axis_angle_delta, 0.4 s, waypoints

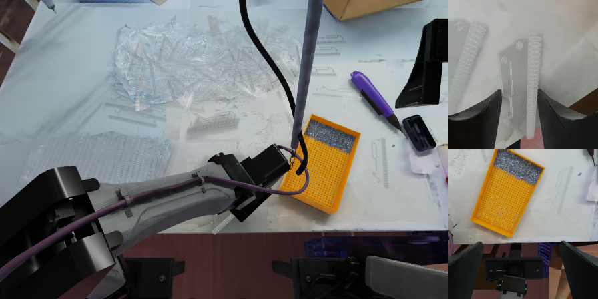R 267 -294 320, 48 1 -88, -1 -100 -1, 87. L 167 -7 15, 15 -18 -97, -75 -66 0, 39. Camera 49 23 622, 40 0 -92, 0 -100 0

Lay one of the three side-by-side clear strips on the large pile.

left position: -0.1 0.3 0.1; rotation: 0.90 0.44 0.00 1.1; gripper: 2.7
